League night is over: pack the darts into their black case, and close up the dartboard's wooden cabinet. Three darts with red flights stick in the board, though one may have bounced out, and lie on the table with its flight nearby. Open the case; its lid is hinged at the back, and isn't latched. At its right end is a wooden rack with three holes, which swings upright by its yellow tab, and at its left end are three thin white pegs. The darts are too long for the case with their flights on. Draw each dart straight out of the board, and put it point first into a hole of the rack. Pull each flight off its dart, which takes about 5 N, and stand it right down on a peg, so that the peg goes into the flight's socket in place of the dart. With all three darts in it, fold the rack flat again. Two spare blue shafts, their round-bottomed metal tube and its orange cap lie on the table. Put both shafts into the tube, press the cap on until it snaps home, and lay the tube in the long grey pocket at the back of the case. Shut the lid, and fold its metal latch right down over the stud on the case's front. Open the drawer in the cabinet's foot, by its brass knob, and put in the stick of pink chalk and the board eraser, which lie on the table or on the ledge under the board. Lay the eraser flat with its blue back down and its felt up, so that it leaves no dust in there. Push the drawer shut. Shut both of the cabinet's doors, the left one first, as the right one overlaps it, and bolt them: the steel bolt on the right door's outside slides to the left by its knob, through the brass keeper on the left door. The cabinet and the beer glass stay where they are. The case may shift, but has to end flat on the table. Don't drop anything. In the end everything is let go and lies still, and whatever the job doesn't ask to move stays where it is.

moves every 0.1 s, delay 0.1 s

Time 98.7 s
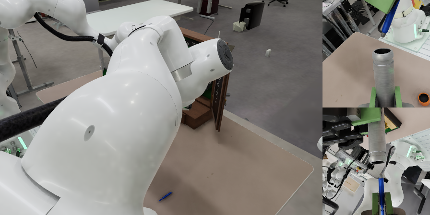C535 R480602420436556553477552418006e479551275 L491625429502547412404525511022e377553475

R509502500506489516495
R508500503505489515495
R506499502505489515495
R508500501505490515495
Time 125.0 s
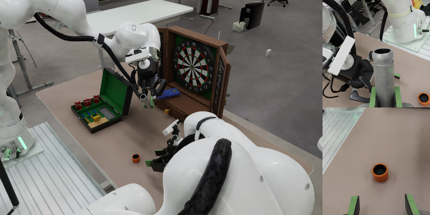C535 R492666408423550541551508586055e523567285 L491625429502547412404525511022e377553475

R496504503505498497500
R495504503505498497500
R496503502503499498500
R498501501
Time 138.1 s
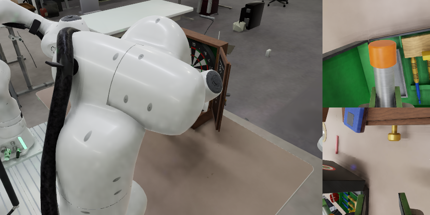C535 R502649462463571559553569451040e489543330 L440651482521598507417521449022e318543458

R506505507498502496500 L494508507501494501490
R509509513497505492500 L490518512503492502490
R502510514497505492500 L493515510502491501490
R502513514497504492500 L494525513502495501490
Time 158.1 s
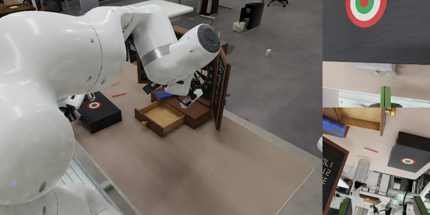C535 R496608439463569563432526431072e453543302 L406664464493588547556543429000e299565424

L502526501
L507523506
L510511507
L512501507
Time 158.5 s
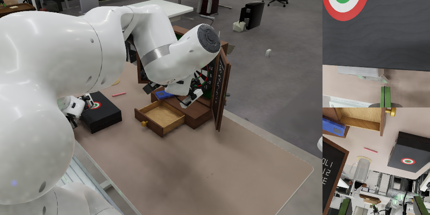C535 R496608439463569563432526431072e453543302 L406673464493588547557542429000e303563423

L511502508
L512502510
L513502510
L508501505
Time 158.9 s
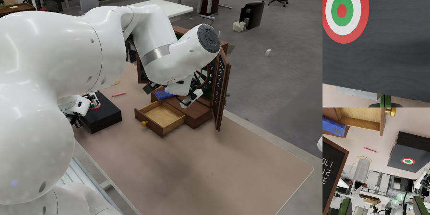C535 R496608439463569563432526431072e453543302 L410674468493588547557542429000e309561422

L504499502
L494496494
L485495488
L484473489
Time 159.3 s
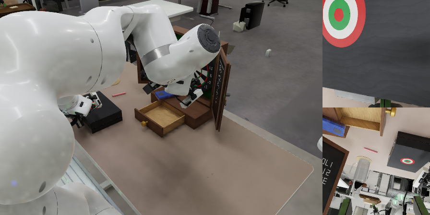C535 R496608439463569563432526431072e453543302 L410674467493588547556542429000e309562422

L492452495
L503445509498501499526
L508454518496503498526
L512476529495503496523
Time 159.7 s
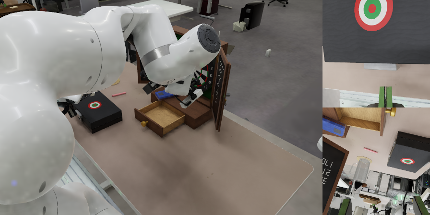C535 R496608439463569563432526431072e453543302 L408657466496589546556540428008e296567424

L514489531496503496514
L515497533497504496505
L510497519497502498500
L510498519497502498500
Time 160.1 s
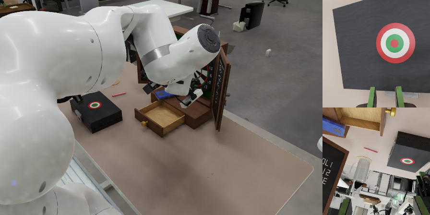C535 R496608439463569563432526431072e453543302 L414652479502591540555533423026e299565424

L513499523497503496500
L517500535495503495500
L510501521497502498500
L511501518497503498500
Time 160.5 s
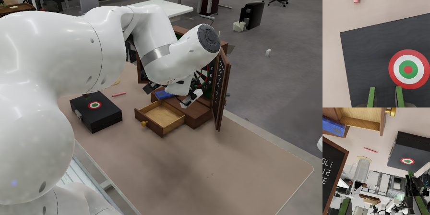C535 R496608439463569563432526431072e453543302 L419653489508593535554526420026e305560426

L513500522497503496500
L516503534495503495500
L511503521497502498500
L512501517497503498500
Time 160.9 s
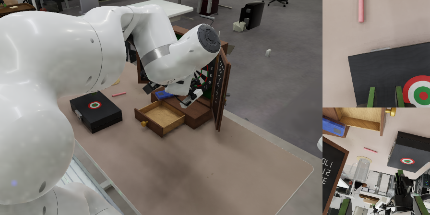C535 R496608439463569563432526431072e453543302 L424654499514594531552519417026e313554430

L514501522497503497500
L517505534495503495500
L511504521497502497500
L511502517497503497500
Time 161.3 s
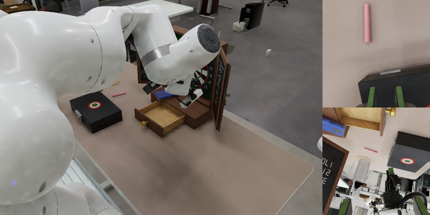C535 R496608439463569563432526431072e453543302 L430655509520595525549513414026e323548439

L513503522497503497500
L516507531495503496500
L512506521497502498500
L509503511498502498500
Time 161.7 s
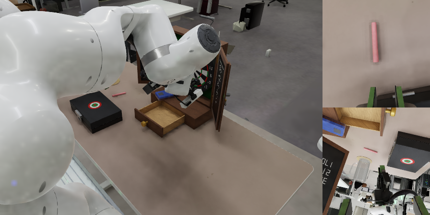C535 R496608439463569563432526431072e453543302 L435658518525595520546507412026e331544449

L507504510499502498500
L508507514498502497500
L508506512498502498500
L506502508498501498500
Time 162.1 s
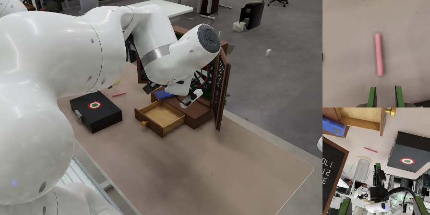C535 R496608439463569563432526431072e453543302 L438660523528594518544504410026e335542456

L505501506
L504503506499501499500
L504503506
L504502506499501499500
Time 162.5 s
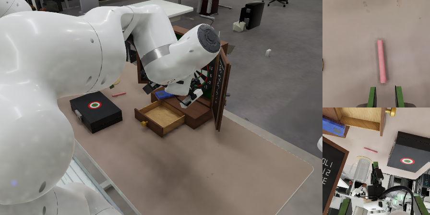C535 R496608439463569563432526431072e453543302 L440662525529594516543502410026e338541460

L504501506
L502500504
hold
hold
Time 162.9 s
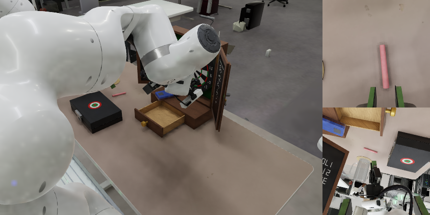C535 R496608439463569563432526431072e453543302 L441662527530594515543501410026e340541463

hold
L508511504499499499500
L515522508499497499500
L517530509
L513527507
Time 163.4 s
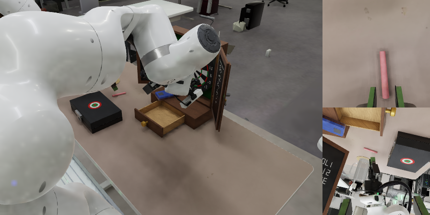C535 R496608439463569563432526431072e453543302 L444668529531594514545499411026e345542468

L507517503
L505513502
L503508502
L502506502
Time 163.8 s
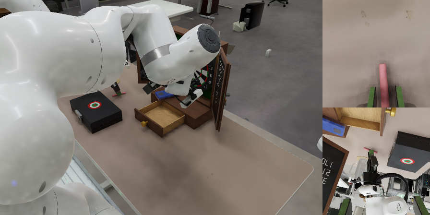C535 R496608439463569563432526431072e453543302 L447676530530594515545499411026e352543477

L502502501500500500474
L501501500500500501474
L500501500500500501478
L499502501500500500487
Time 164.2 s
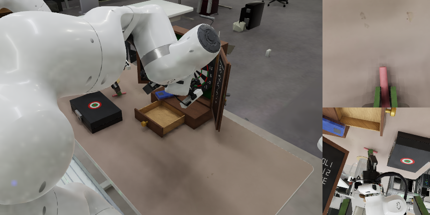C535 R496608439463569563432526431072e453543302 L448676530530594515545500411011e352543478

L499502501500500500492
L500502500500500500492
L500502500500500500492
L500502500
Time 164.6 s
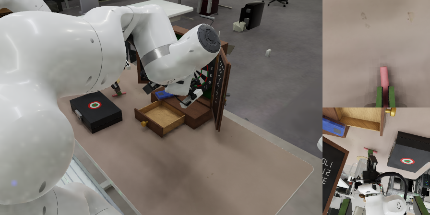C535 R496608439463569563432526431072e453543302 L447676530530594515545500411009e352543478

L500487499
L500473499
L506458487500499500492
L511456474
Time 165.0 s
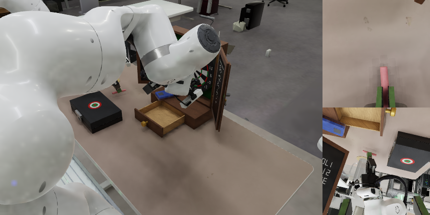C535 R496608439463569563432526431072e453543302 L448670530531594515545500411009e350542474

L518469471500497500492
L519479476500495500492
L520485479500495501492
L521485478500496501492
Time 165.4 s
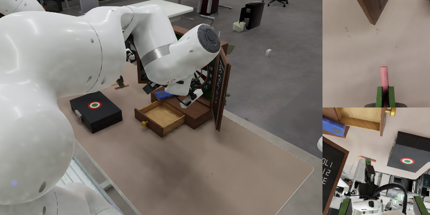C535 R496608439463569563432526431072e453543302 L455658519530594516549499413009e344542464

L523485477501496500492
L523488477501495500492
L524491478500495500492
L526492478500496500492
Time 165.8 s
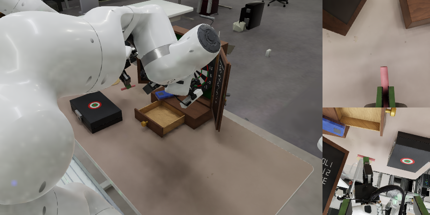C535 R496608439463569563432526431072e453543302 L464653508528594518555500416009e346542463

L526493478501496500492
L526494477501495500492
L527495479501495500492
L527497480500496500492
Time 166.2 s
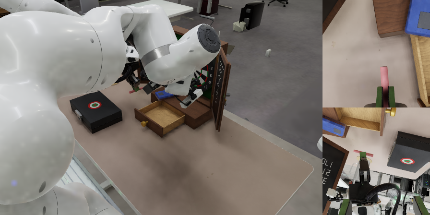C535 R496608439463569563432526431072e453543302 L475651498527594520560500420009e351543467

L527500480500496500492
L527502479501495500492
L526503481501496500492
L518501488
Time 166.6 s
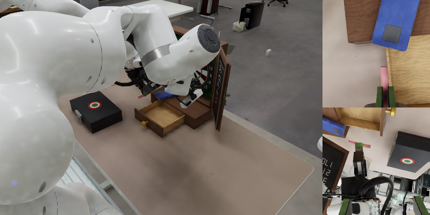C535 R496608439463569563432526431072e453543302 L486652489526594521565499424009e359545477

L513504495501498500492
L511507495
L513509492
L511506496
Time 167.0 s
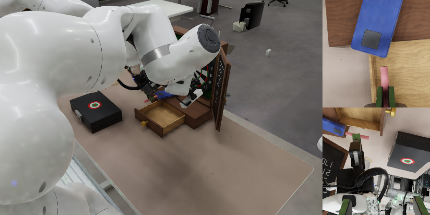C535 R496608439463569563432526431072e453543302 L492655485525594522566500425009e366548483

L508502499
L506502496
L506502497
L506503498
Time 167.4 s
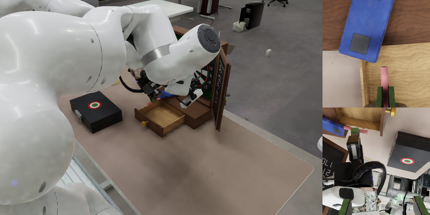C535 R496608439463569563432526431072e453543302 L494656484525594522567500425009e369550486

L507503498500499500492
L506502498
L504500499
hold
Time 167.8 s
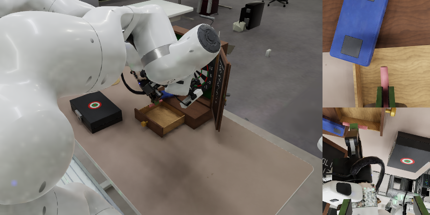C535 R496608439463569563432526431072e453543302 L497658483525594522567499426009e372552487

hold
hold
hold
hold
